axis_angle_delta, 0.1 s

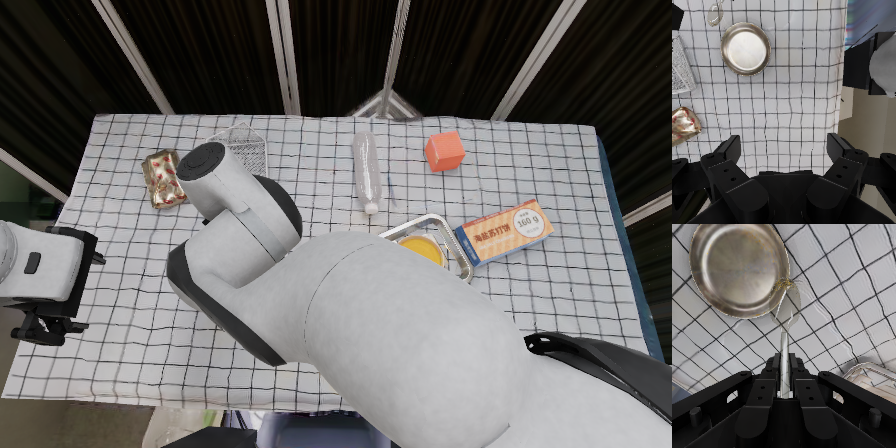R 421 104 127, -14 -18 -97, 79 -61 0, 8. L 315 339 317, 2 1 -100, -100 1 -2, 85. Camera 226 -14 857, 37 1 -93, 4 -100 1

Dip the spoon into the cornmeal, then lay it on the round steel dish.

right position: -0.6 6.0 -3.0; rotation: 0.83 -0.54 0.13 4.9; gripper: 0.0
left position: -0.3 0.1 0.1; rotation: 0.38 -0.61 -0.70 0.4
